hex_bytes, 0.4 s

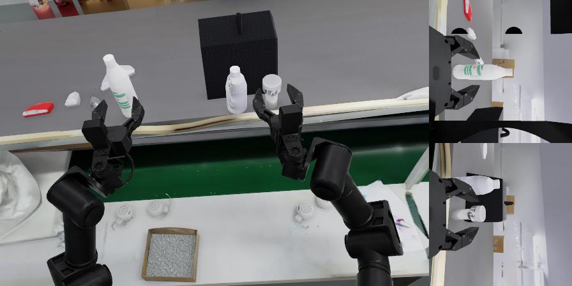R 104 751 683, -13 7 99, 99 1 13, 78. L -337 728 654, -7 7 100, 100 0 7, 82. Camera 1335, -7 83 56, 100 9 0

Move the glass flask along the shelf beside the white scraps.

80A7F98E48057FE806A038008008008008008003C3
